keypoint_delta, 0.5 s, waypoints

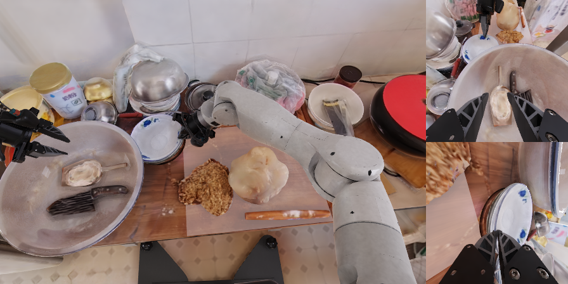R -106 694 427, -59 80 6, -80 -60 8, 2. L -413 580 321, 53 85 6, 10 0 -99, 36. Camera 781, 0 87 50, 100 0 0

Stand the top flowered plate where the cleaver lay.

R544459491495497500503502500 L500500500501500496500499505
